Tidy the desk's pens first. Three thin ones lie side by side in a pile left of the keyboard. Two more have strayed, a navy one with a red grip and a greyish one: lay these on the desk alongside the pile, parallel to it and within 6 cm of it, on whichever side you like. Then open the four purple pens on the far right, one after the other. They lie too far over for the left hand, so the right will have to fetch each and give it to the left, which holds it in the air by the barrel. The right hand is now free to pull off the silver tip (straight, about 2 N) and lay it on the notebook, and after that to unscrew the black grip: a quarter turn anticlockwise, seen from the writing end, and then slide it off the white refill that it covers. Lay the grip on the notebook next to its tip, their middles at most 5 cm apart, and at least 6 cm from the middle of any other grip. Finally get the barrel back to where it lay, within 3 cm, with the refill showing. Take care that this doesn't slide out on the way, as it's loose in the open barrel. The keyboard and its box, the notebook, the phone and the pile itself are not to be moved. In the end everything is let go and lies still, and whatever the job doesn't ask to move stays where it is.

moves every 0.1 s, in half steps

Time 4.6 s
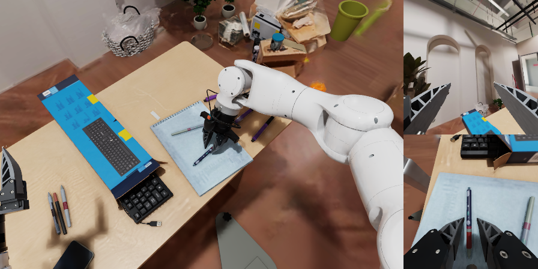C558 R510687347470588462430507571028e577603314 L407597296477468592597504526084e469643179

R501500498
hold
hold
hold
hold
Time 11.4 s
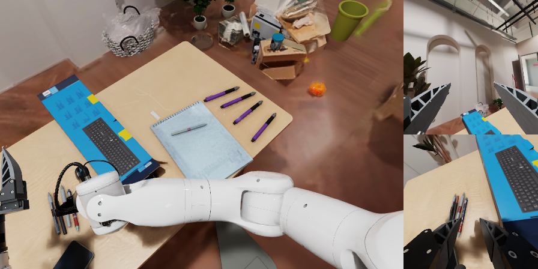C558 R424671300446579529576532556039e537629287 L407597296477468592597504526084e469643179

R579426580525466495500e581490562
R592460593522462489500e593480563
R599484594519458487500
R607496603520456482500
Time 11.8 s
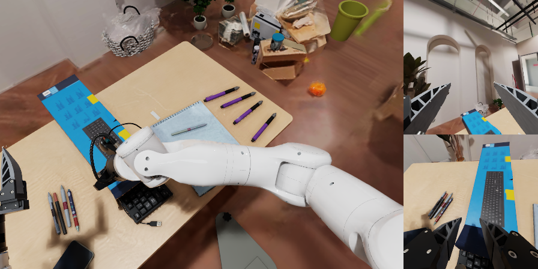C558 R444662319443579522553515583039e557622302 L407597296477468592597504526084e469643179

R606494605520456482500
R607498603519456480500e590402566
R611500604519456480500e583386560
R613502608519456480500
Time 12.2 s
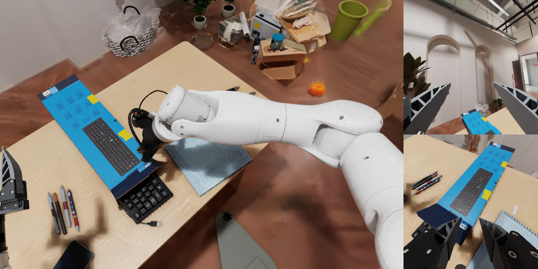C558 R464662338447584514523498597039e574604314 L407597296477468592597504526084e469643179

R616506608519454480500
R619522608512450476500e532410521
R623538609503448474500e504432517
R618552605496448473500
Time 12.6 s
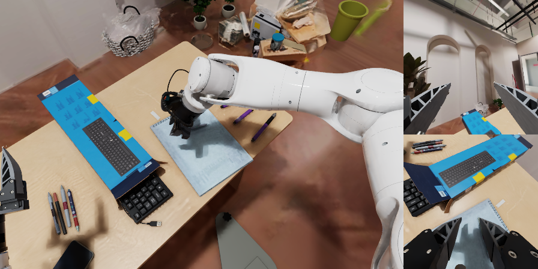C558 R484667355456590499485493599039e578590318 L407597296477468592597504526084e469643179

R612558600492452472500
R573540572495472481500
R537522543498486490500
R515508520498494496500
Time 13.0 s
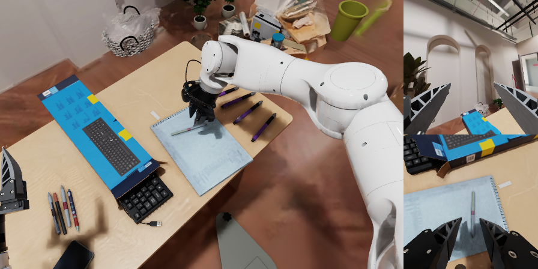C558 R497675367468594488464500593039e568589319 L407597296477468592597504526084e469643179

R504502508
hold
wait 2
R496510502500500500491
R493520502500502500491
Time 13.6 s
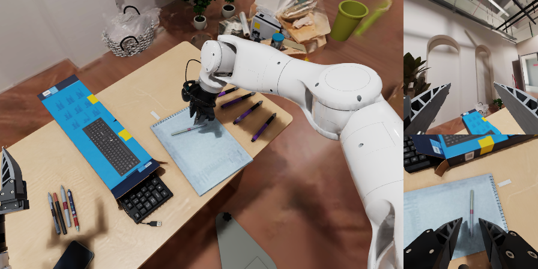C558 R497676368468594488464500593033e565590319 L407597296477468592597504526084e469643179

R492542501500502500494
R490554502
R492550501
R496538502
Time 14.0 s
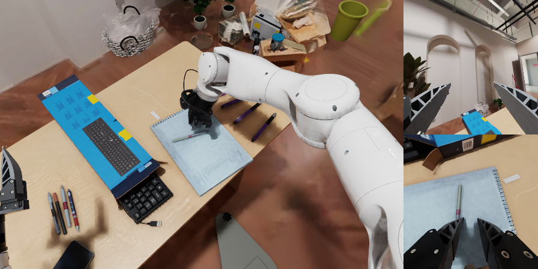C558 R495686368468594488464500593030e560594318 L407597296477468592597504526084e469643179

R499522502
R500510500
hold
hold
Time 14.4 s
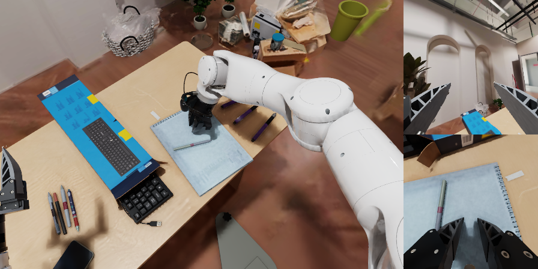C558 R495688368468594488465500594030e558596317 L407597296477468592597504526084e469643179

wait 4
R500490500
R500480500
R505470481500504500500
R510466462500506500500
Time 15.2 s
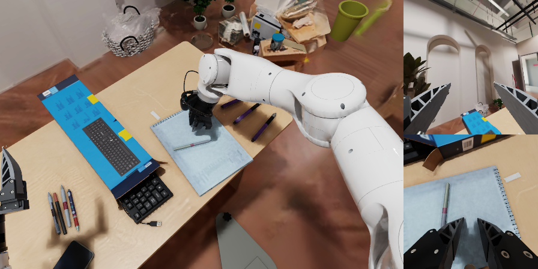C558 R496684366468594489467500595030e564593318 L407597296477468592597504526084e469643179

R514478439500506500500
R514490426500506503500
R511508442
R508520465498502499500
